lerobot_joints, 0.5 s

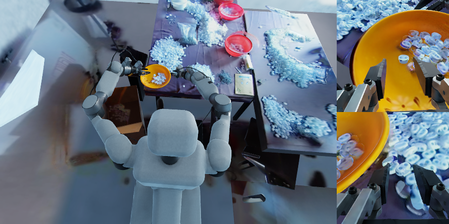R joints 13 76 -71 33 81 -6 -27, 810 26 14, 57 63 -53, 75 -67 0, 34. L joints -12 -50 48 -46 -53 15 50, 751 217 75, 48 -63 -62, -80 -60 -1, 35. Camera -180 2 1174, 46 2 -89, 7 -100 1
{"right_j1.pos": 13.5, "right_j2.pos": 76.4, "right_j3.pos": -71.3, "right_j4.pos": 32.5, "right_j5.pos": 80.7, "right_j6.pos": -6.4, "right_j7.pos": -27.2, "right_grip.pos": 34, "left_j1.pos": -12.0, "left_j2.pos": -49.8, "left_j3.pos": 48.4, "left_j4.pos": -46.0, "left_j5.pos": -53.3, "left_j6.pos": 15.3, "left_j7.pos": 50.3, "left_grip.pos": 35}

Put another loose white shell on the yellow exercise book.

{"right_j1.pos": 12.7, "right_j2.pos": 78.2, "right_j3.pos": -71.4, "right_j4.pos": 29.1, "right_j5.pos": 80.6, "right_j6.pos": -6.2, "right_j7.pos": -28.3, "right_grip.pos": 0, "left_j1.pos": -12.0, "left_j2.pos": -49.8, "left_j3.pos": 48.4, "left_j4.pos": -46.0, "left_j5.pos": -53.3, "left_j6.pos": 15.3, "left_j7.pos": 50.3, "left_grip.pos": 35}
